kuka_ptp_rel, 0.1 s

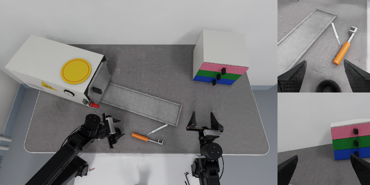R joints 2 1 0 7 3 9, 246 -307 200, 100 -3 7, -2 -99 -16, 88. L joints -29 50 31 -23 29 34, 190 96 145, 31 -74 -59, -95 -29 -13, 62. Camera -3 3 982, 42 0 -91, 0 -100 0

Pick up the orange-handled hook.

L: PTP_REL {A1 -2.03, A2 4.07, A3 2.55, A4 -1.78, A5 -0.70, A6 2.07}
L: GRIP(61.0)
